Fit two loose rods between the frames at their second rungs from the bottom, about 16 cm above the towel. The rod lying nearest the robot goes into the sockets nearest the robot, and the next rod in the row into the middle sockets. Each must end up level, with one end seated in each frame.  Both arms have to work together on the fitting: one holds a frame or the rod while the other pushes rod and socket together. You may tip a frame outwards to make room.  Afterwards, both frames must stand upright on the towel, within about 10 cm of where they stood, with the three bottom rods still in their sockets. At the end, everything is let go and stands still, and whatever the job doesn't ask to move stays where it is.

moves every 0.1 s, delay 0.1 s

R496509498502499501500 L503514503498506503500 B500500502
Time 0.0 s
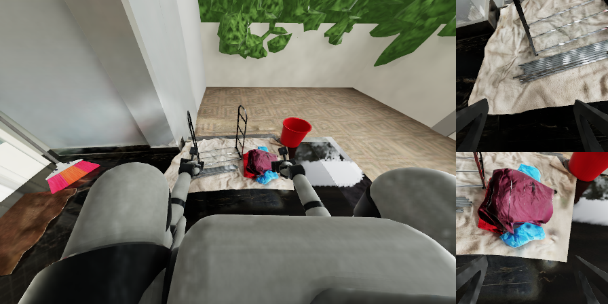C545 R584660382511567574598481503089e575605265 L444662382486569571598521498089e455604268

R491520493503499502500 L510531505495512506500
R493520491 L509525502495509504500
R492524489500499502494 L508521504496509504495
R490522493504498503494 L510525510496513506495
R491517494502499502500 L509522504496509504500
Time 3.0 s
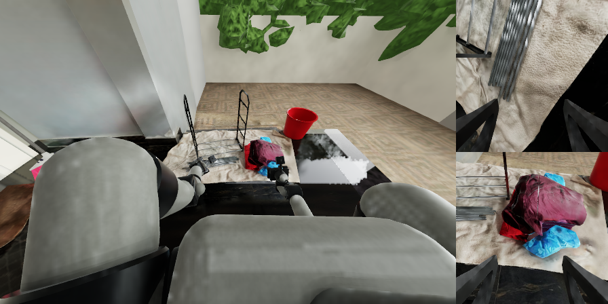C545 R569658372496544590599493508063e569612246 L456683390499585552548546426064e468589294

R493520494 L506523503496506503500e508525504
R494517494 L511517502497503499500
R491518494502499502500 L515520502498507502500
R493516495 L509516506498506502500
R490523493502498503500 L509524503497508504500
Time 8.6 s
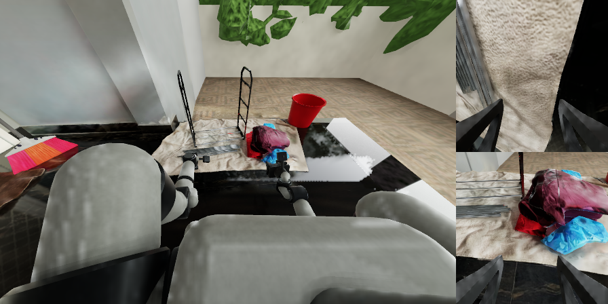C545 R562636366488533594599499513056e571608236 L439671386483592537515539409058e463591285

L483507462495497501500e486523462
L492505461496498500500e486521460
L502504460496500499500e486519458
L510505457494501498500e487516458
L517504456494502497500e488513458
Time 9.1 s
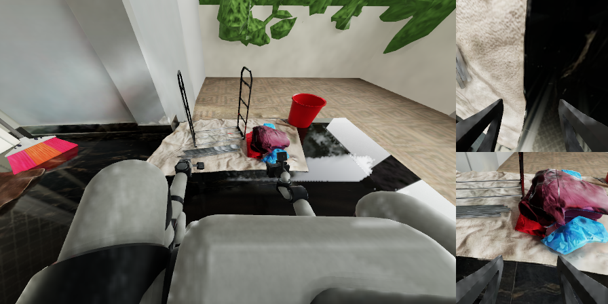C545 R562636366488533594599499513056e571608236 L434670368481593531517534407058e455601264

L525502456494503496500e489510458
L529502455494504495500e490507460
L532501456494504494500e491505463
L533501458494504494500e492502466
L534500461494505494500e493501471
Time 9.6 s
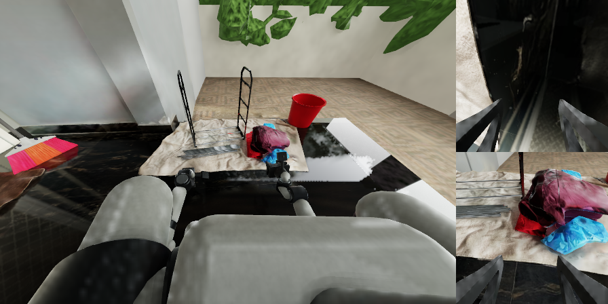C545 R562636366488533594599499513056e571608236 L447667348489596525512526404058e449604246

L531500465494504494500e495500475
L525500470494503494500e496500480
L520500477496502495500e497500485
L514501485497501497500e498500491
L509504491498500498500e500501496
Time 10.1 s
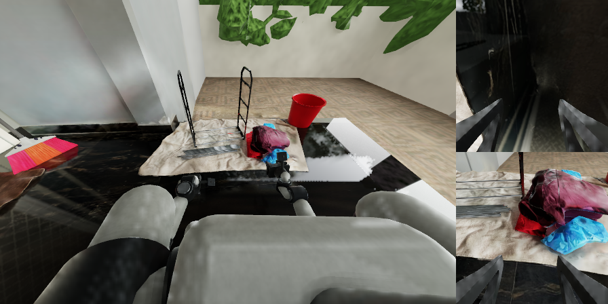C545 R562636366488533594599499513056e571608236 L457665337496598519508520402058e447604237

L505504495
L504503497
L504502498
L504502498
L504502498
L504502498
L503503498
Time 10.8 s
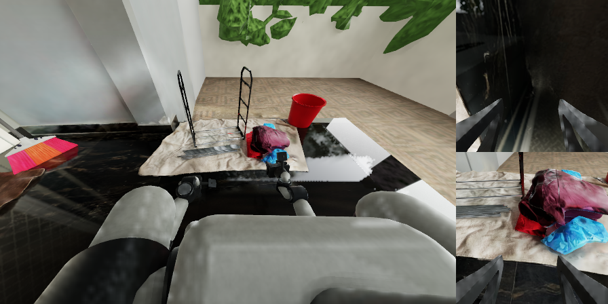C545 R562636366488533594599499513056e571608236 L457665336496598519508519402058e447603237

L503503498
L502503499
L502502499
L502502499
L502503499
L502503499
L502502499
L502502499
L502503499
L502502499
L502502499
L501502499
L501502499
L501502499
L501502499
L501502499
L501502499
L501502499
L501502499 B505500501
B510499502
B515499503
B518499503
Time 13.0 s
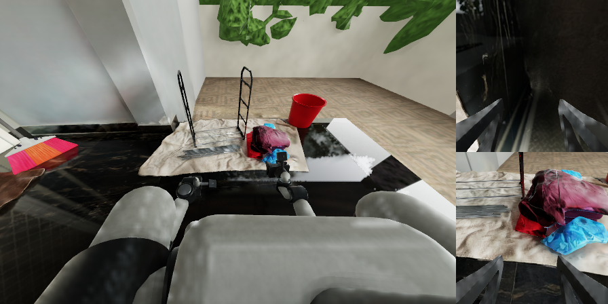C545 R561636367488533594599499513056e571608237 L458666336497598518508518402058e447603237

B520499503
B520498503
B520498503
B520498503
B520498503
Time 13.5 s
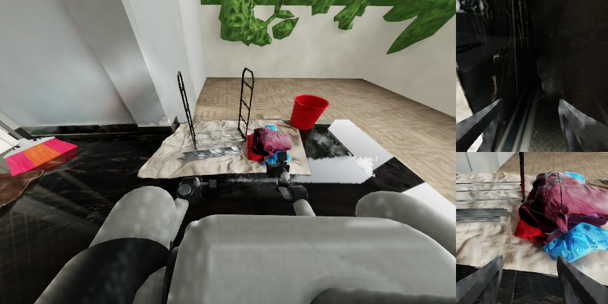C545 R561640370488533594599499513056e571612239 L458669338497598518508518402058e447607239

B519498503
B519498503
B519498503
B520498503
B520499504
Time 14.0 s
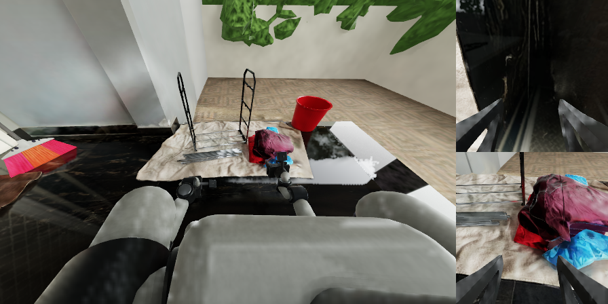C546 R563639368488533594599499513056e573611238 L459669336497598518509518402058e449606237

B520499504
B520498503
B520498503
B519498503
B519498503
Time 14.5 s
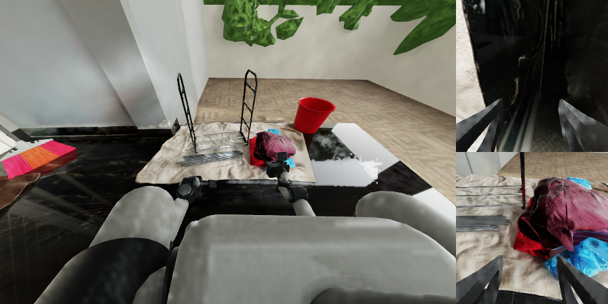C545 R561640370488533594599499513056e570612239 L457670339497598518508518402058e446607240

B519498503
B520498503
B520498503
B520498503
B520499503
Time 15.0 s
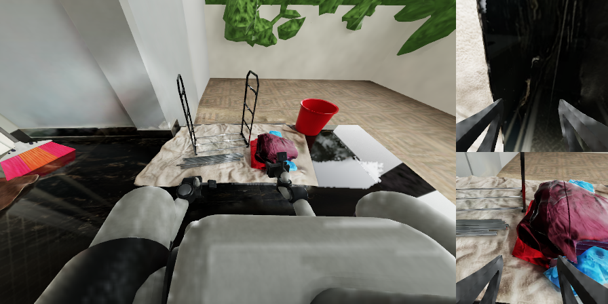C545 R561638367490533594599499511056e568610237 L457668338498598518507518402058e444605239

B519499503
B519499503
B519498503
B520498504
B520498504
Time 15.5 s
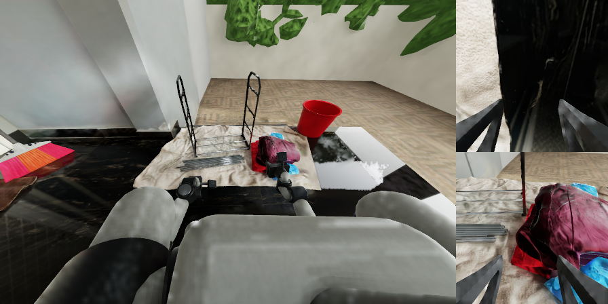C545 R559638372489533594599499512056e568610241 L455668341497598518508518402058e444606242

B520498503
B520498503
B520498503
B519498503
B519499503
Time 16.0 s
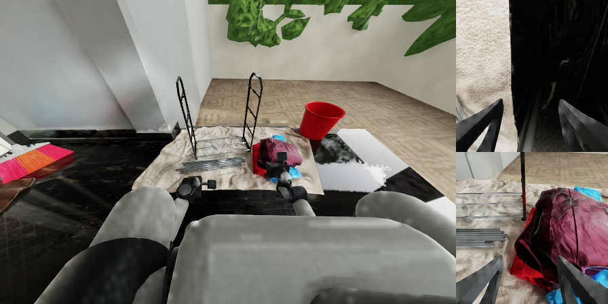C545 R563638368489533594599499512056e571610237 L459668337498598518507518402058e447605239

B519499503
B520499503
B520499504
B520499503
B520498503
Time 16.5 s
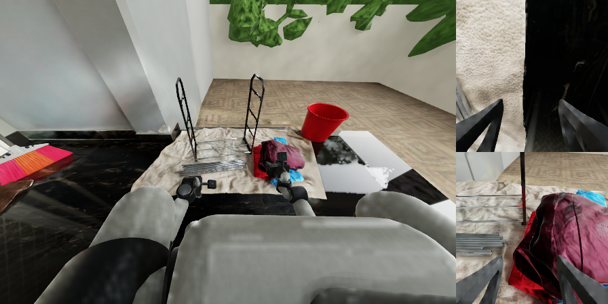C545 R562638368489533594599499512056e570610237 L458668337498598518507518402058e446606238

B520499503
B519499503
B519499503
B519499503
B520499504
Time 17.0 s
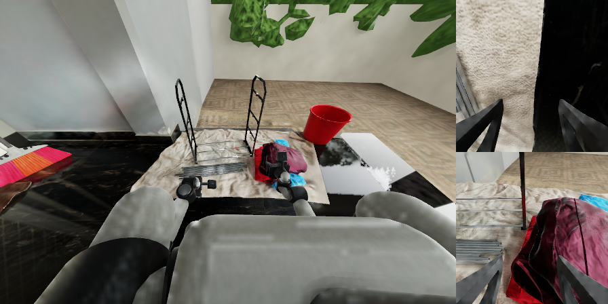C544 R564637376488533594599499513056e574609245 L461667345497598518508518402058e450604246

B520499504
B520499503
B520499503
B520499503
B520499503
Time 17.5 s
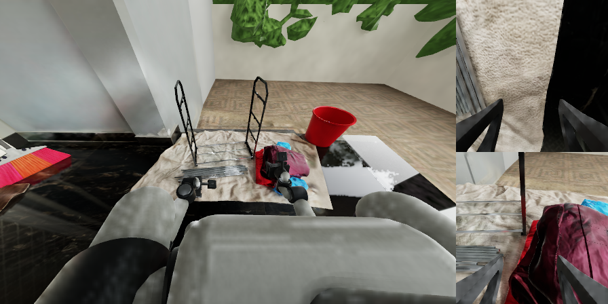C545 R562642372488533594599499513056e572613241 L458671341497598518508518402058e448609241

B519499503
B519499503
B519500503
B520500503
B520500503
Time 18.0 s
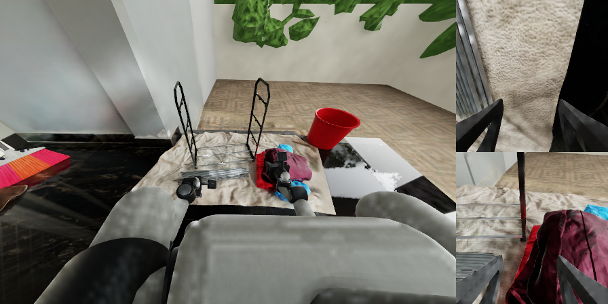C545 R563639370488533594599499513056e573611240 L459669339497598518509518402058e449606240

B520500503
B520500503
B520500503
B520499504
B520499504
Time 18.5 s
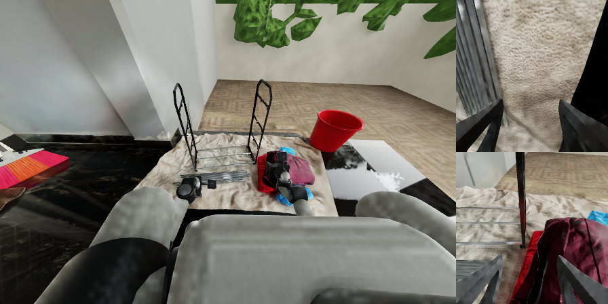C546 R560638368489533594599499512056e569610237 L457668337497598518508518402058e445605238

B519499503
B519500503
B519500503
B520500503
B520500503
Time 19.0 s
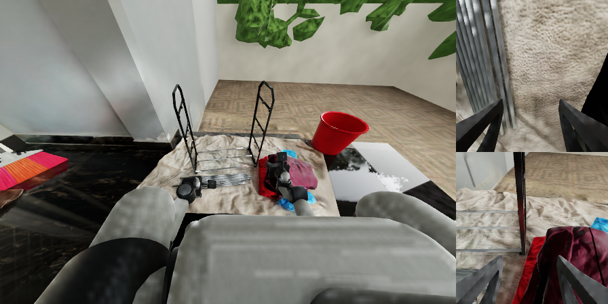C545 R565640368488533594599499513056e575612238 L462669337497598518508518402058e451607238

B520500503
B520500503
B520500503
B520499503
B520499503
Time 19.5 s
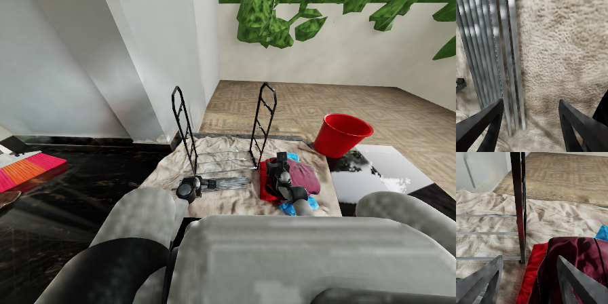C546 R564639371488533594599499513056e574611240 L461669339497598518509518402058e450607240

B519499503
B519500503
B519500504
B520500504
B515500502
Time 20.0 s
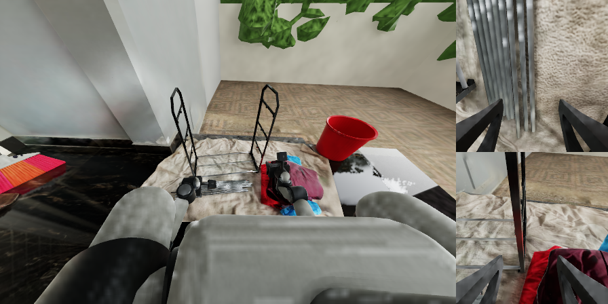C546 R563639369488533594599499513056e572611237 L459669338497598518508518402058e448607238

B510500501
B505500501
hold
hold
hold
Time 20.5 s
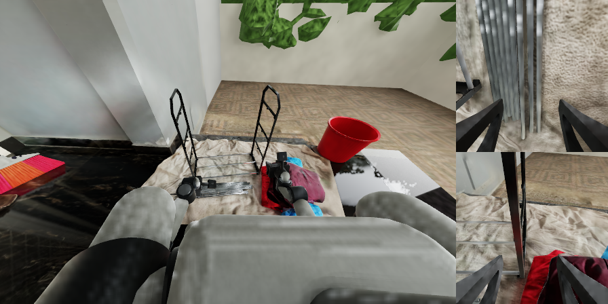C546 R561640369489533594599499512056e570612239 L457669338497598518508518402058e446607239

R496501510500500500490 L495514498496500499474
R492501519500500501490 L490525495493499499474
R493499517501501500494 L491521496495499499487
R495497517501501499493 L494515500498499499490
R494500516500501499493 L495514502498500500490
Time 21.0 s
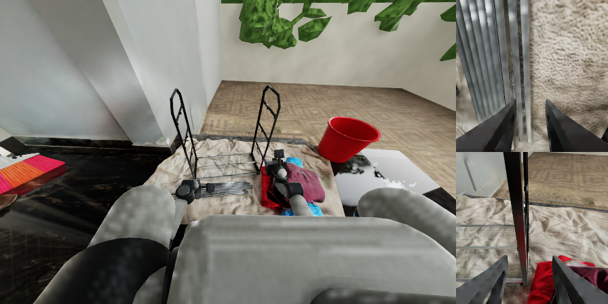C546 R559640374488533594599501512044e568612243 L455677335498599511509511401028e446607241

R493501516 L494516500498499500494
R497498511 L497509502
R498500509501500500493 L499507503
R498501508500500499493 L500507503
R497500509 L500507503
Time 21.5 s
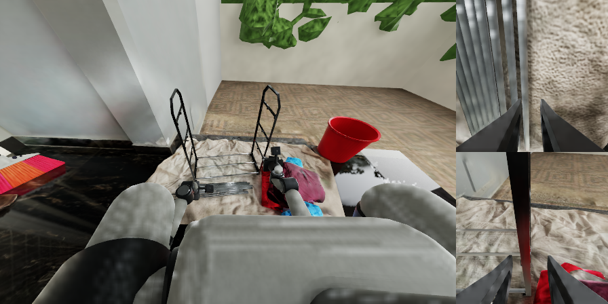C546 R556641379488534593599501512032e567612249 L453682335498600508510508401019e446607243

R496499509 L500506503
R497501508 L500506503
R497501507 L501506502
R497500507 L501506502
R499499505 L502504502
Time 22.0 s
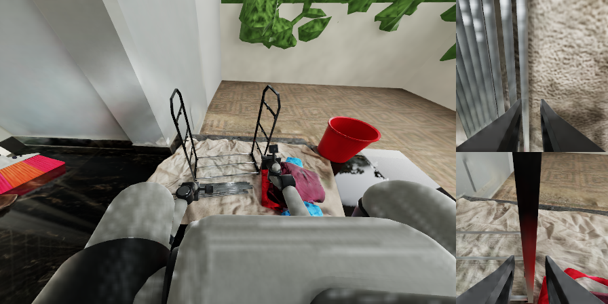C546 R554641383488534593599501513032e566611252 L452685335498600508510508401019e447607244

R500499503 L501502502
Re495502500 L501501503
Re495502500 L501501502
L501502501
R501502499 L502502501
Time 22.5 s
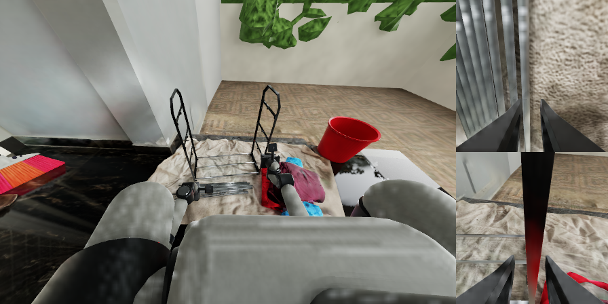C546 R553640384488533594599500512032e565611253 L452685336498600509510509401019e447608244

R501502499 L501502501
R502502500 L501502500
R502501500
R502501500
R502501500
R502501500
R502501500
R502501500
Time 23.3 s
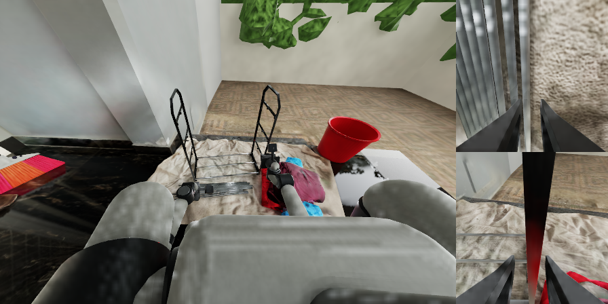C546 R554641384488533594599500512032e565611253 L453685336498600509510509401019e447608244

hold
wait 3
L500504501
L500507502
L500507502
L501506502
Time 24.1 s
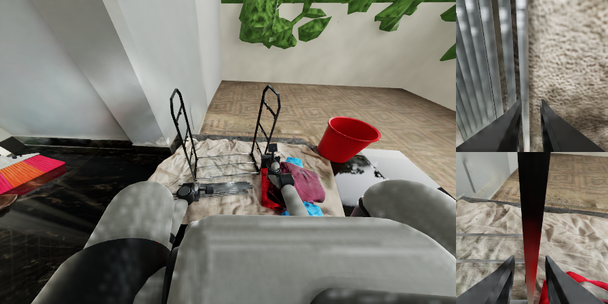C546 R554640384488533594599500512032e565611253 L453687336499600508510509401019e448608245

L501506502
L500507502
L499507502
L499507502
L500506502
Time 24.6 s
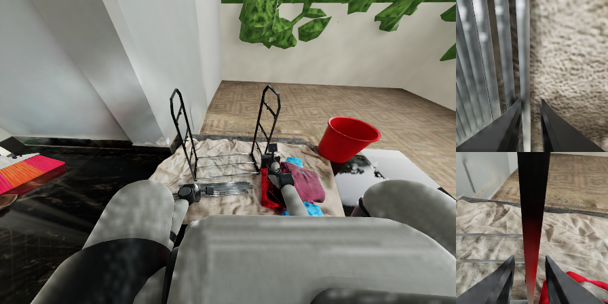C546 R554640384488533594599500512032e564611253 L453689337499600509510509401020e448608246

L500500500
L500500500
hold
hold
R499501500500500501468 L499501499499500500480
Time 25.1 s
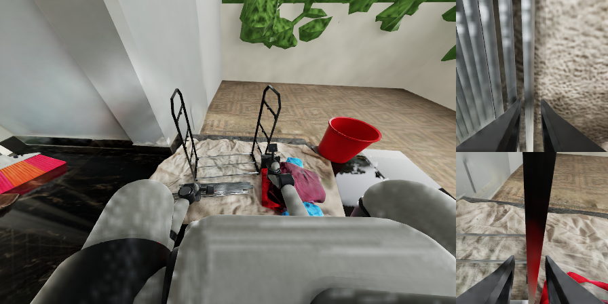C546 R554640384488533594599500512032e564611253 L453689337499600509510509401020e448608247

R500501500500500501468 L499501499499500500480
R500502500500500500482 L499501499500500500493
R500502500500500500489 L499502499499500500493
R500502500500500500489 L499501500500500500493
R500502500500500500489 L499502499
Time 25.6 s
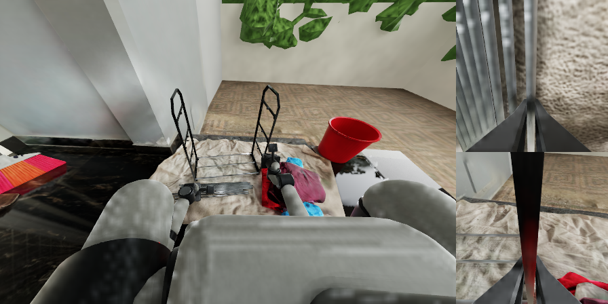C546 R554640384488533594599500512011e564611253 L453689337499600509510509401008e448608246

R500502500 L499501499
R500502500
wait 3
R498501500500501501490 L499487499
R497501500 L501473498
R501501500500501503490 L502468506503498501493
R506502500499501505490 L503472514505496501493
R507502500499501506490 L508477522507496500493
R506502500499501506490 L510480527509495500493
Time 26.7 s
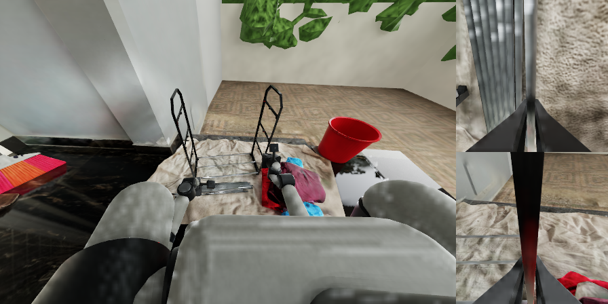C546 R556640384488533594599505511011e564612253 L456676341500599515513515402008e448608245

R504503500499500505490 L511483526509496500493
R503503500500500505490 L511482528510496500493
R504503500500500505490 L511481530510495500493
R504502500499500505490 L511482528509496500493
R501502500499500503490 L510482528509496500493
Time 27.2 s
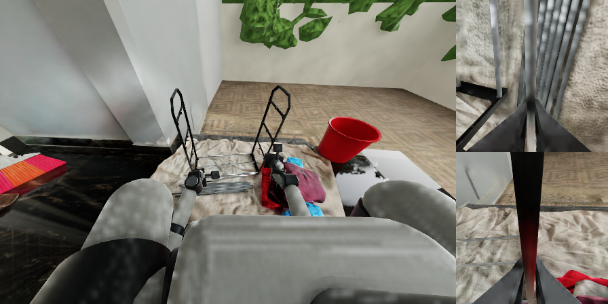C546 R558640384486532594599512511011e564612253 L463667354500595530519530406008e453609249

R499502500 L509484527508495501493
R498502500 L510485525508496500493
R498502500 L505489517506498500493
R499502500 L503492513504498501493
L504494512504497501493
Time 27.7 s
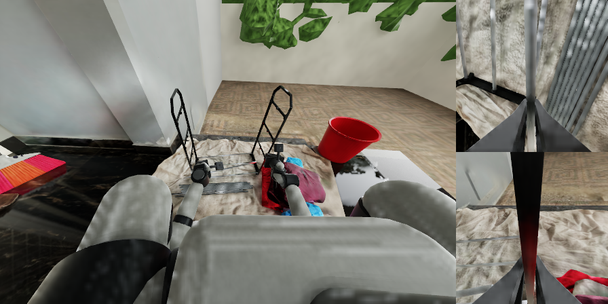C546 R558641384486532594599513511011e564612253 L467661363498592540524539411008e457610254

R499502500 L505492514505498500493
R499502499 L502493512504498500493
R499502499 L502495509503498501493
L502495508502498501493
R499502500 L503495508502499500493
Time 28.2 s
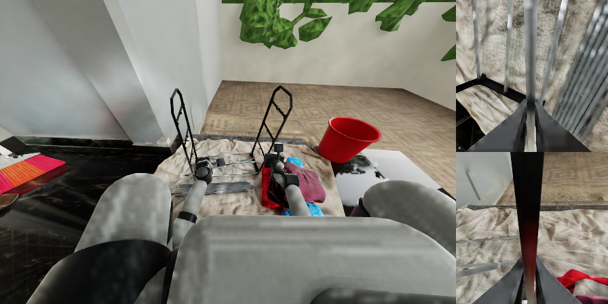C546 R558641384486532594599513511011e564612253 L469658368497590544526544414008e460610256

R499502500 L501495508503498500493
L501496508503498501493
L501498506
L500499504
L499499502
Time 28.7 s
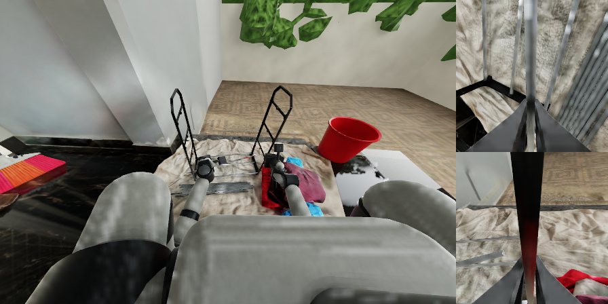C546 R558641384486532594599513511011e564612253 L470657370497588547527546415008e461610258

L499500501
L499500502
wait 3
L499499501
L499500501
hold
hold
R499501500500499500490 L504499496501503500493
L508497492501505500493
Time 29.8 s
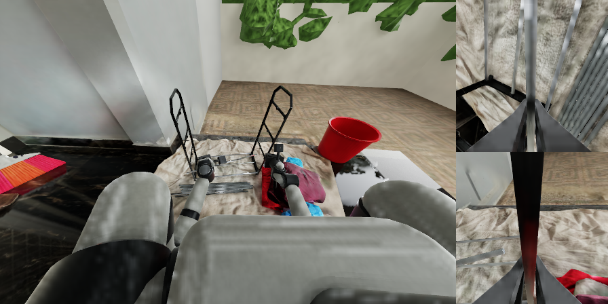C546 R558641384485532593599513511011e564612253 L470656371496588548527547416008e461610258

L507498493500504500493
L506502493499504500493
R500502500 L507500494499505501493
R500502500 L508500494499504500493
R500502500 L507502494499503500493
